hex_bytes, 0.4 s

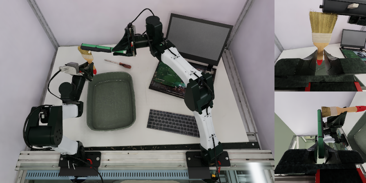R -114 599 562, -99 4 -12, 5 100 -3, 18. L -261 718 593, 26 -28 93, 95 -10 -29, 23. Camera 958, -3 86 51, 100 3 0

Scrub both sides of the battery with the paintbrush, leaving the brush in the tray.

8007FB8008048007F6FFF8007FE7FB800800800FFF
